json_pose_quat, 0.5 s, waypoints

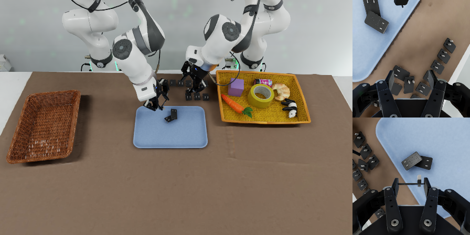R 400 -71 92, -14 36 -92, 78 -54 -32, 50. L 297 36 96, -15 -36 -92, -78 -52 34, 64. Camera 1033 -45 868, -58 3 -81, 2 100 2
{"right": {"position": [0.400, -0.071, 0.092], "rotation": [0.193, -0.877, -0.440, -0.019], "gripper": 0.050}, "left": {"position": [0.297, 0.036, 0.096], "rotation": [0.201, 0.873, -0.444, 0.016], "gripper": 0.064}}

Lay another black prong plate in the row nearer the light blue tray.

{"right": {"position": [0.366, -0.066, 0.122], "rotation": [0.305, -0.831, -0.466, -0.003], "gripper": 0.010}, "left": {"position": [0.290, 0.038, 0.106], "rotation": [0.331, 0.906, -0.260, -0.045]}}
